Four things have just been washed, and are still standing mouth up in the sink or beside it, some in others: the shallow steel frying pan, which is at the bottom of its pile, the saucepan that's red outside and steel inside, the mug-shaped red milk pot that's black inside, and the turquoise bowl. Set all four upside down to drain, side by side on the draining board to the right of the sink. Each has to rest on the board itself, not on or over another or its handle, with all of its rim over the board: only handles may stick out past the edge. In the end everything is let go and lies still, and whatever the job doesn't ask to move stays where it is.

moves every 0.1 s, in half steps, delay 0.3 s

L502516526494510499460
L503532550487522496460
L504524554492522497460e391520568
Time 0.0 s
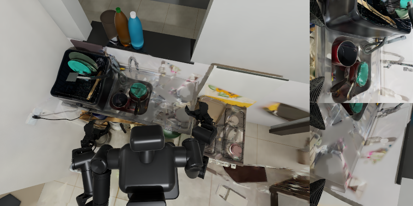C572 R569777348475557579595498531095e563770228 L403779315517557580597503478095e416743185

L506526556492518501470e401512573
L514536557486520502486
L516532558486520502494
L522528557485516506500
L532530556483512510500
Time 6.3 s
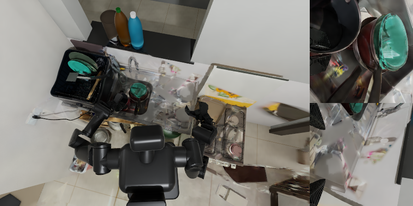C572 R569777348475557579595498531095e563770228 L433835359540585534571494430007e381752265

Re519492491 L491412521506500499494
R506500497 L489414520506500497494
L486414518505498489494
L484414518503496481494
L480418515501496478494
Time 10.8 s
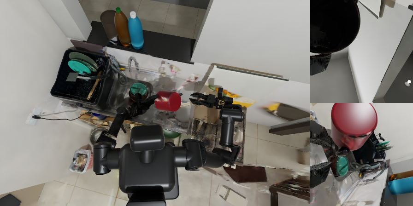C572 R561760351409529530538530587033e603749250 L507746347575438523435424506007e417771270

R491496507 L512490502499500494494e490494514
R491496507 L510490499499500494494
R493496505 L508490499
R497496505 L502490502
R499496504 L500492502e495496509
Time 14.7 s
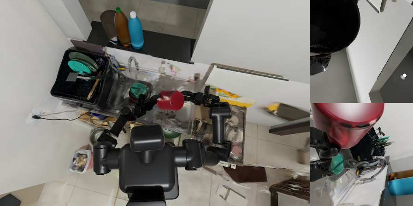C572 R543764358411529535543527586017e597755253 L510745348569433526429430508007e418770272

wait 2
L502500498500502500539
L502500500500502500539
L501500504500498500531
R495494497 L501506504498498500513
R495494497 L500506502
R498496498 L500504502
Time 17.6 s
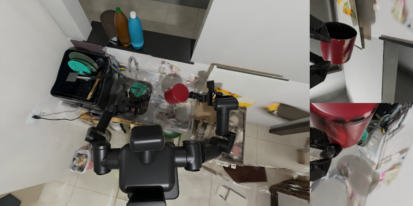C572 R564779364440568542579545542016e601747267 L490774359591470528473405488041e400762275

R543530516484516486490 L478528529511492533500
R545530518488516486490 L476528530511492533500
R541530516490516487490 L472528532511492533500
R539530517492516487490 L472526532512492531500
R534532515496516488490 L473526534510492531500
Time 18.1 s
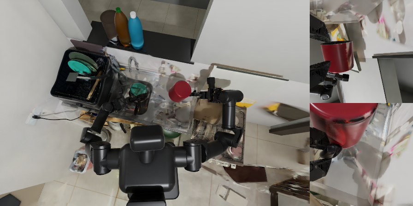C572 R575787369456581538590538522016e606737274 L485783366594497534505403477041e394759273

R531534516499514490490e505494495 L472526532508492529500
R531536516501516492490e512490486 L470524533510494527500
R546542510500516488490 L470526531510494527500
R540544509503514490490 L470524531508494527500e501496506
R532544510505514491490 L470524529508494527500e501498508
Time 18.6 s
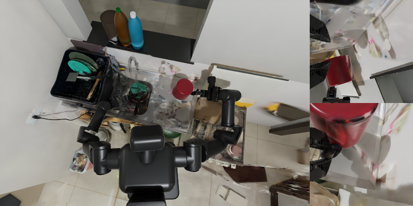C572 R584795374470586541595530507016e605737277 L478791374589520542534411471041e391756274

R521548505503510495490e505504479 L470518533508494525500
R514550502502506498490e506502483 L470520531508494525500
R515556494 L466522531508494527500
R507556495 L466522529506496527500
R499534494 L464518529506496527500
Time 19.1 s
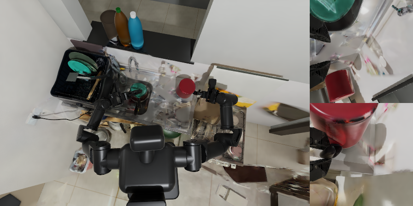C572 R591806378481586547597524497016e606738273 L470799382578538549557424468041e390755276

R501514496 L462520530508496527500
L463520527508496527500
L464520529506494527500
L462516530506494527500
L463516527506496525500
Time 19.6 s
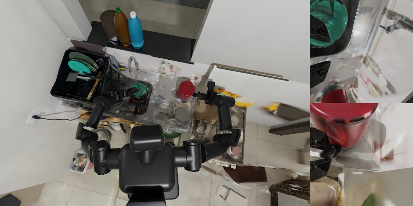C572 R592814377481587546597523496016e605740272 L460806390564553555575443467041e389753279

L465518527506496525500
L463520527506496527500e514502512
L467520527506496527500e516504512
L468518529505496523500
L482510517504498514500
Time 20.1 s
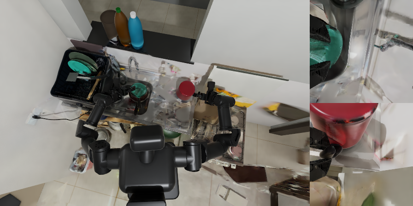C572 R592814377482587546597523496016e605740272 L449811397546564561589466469041e390751282

L488516514503498510500
L488522514504498512500
L490524512502500512500
L495510509
L501510506
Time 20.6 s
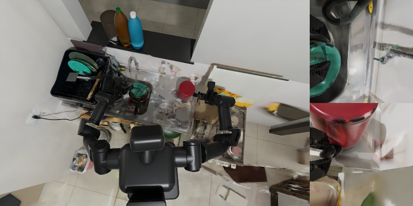C572 R593814377482587547597523496016e605740272 L443816403533568565594483471041e393751285

L503514506
L504516501
L505512503
L503510504
L503508504
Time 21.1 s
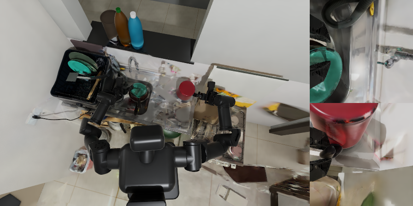C572 R593814377482587547597523496016e605740272 L442820404530569566595487470041e395752286

L503508504
L505508503
L502506502
hold
hold
